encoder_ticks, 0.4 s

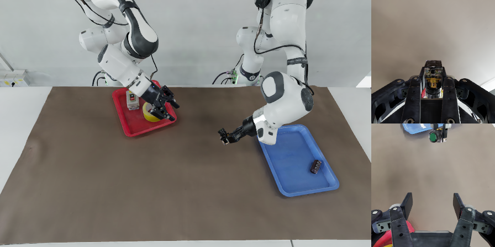R joints 22 -6 7 -131 63 145 -93, 491 -44 202, 18 69 -70, 97 -25 0, 66. L joints -18 14 2 -108 -38 115 -37, 571 175 133, -13 -53 -84, 71 -64 29, 28. Camera 1043 -24 889, -59 3 -81, 2 100 2
2294,1980,2131,556,2763,3703,989,66,1843,2202,2073,825,1613,3357,1629,28

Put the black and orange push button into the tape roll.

2296,1986,2133,558,2767,3707,986,66,1775,2184,2020,767,1466,3415,1304,0
